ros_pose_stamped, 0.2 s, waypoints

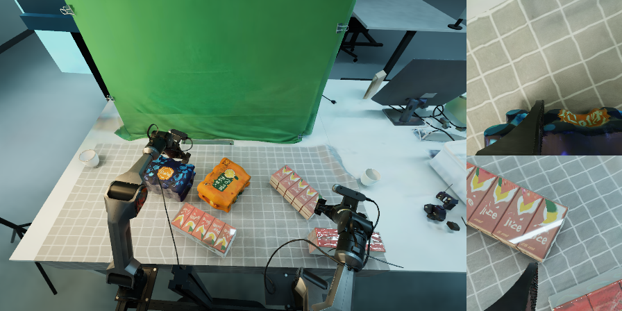R 215 -398 205, 54 -25 -80, -39 -92 2, 97. L 498 232 102, 34 -5 -94, -37 -92 -9, 89. Camera -103 -32 890, 62 0 -78, 4 -100 3
right_pose: {position: {x: 0.2145, y: -0.3984, z: 0.2050}, orientation: {x: 0.932, y: -0.184, z: 0.304, w: 0.073}}
right_gripper: {position: 0.0967}
left_pose: {position: {x: 0.4976, y: 0.2318, z: 0.1024}, orientation: {x: -0.966, y: 0.195, z: -0.172, w: 0.011}}
left_gripper: {position: 0.0892}

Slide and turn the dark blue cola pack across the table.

right_pose: {position: {x: 0.2143, y: -0.3987, z: 0.2045}, orientation: {x: 0.931, y: -0.184, z: 0.306, w: 0.076}}
right_gripper: {position: 0.0969}
left_pose: {position: {x: 0.4375, y: 0.2362, z: 0.0719}, orientation: {x: -0.953, y: 0.293, z: -0.080, w: 0.010}}
left_gripper: {position: 0.0895}
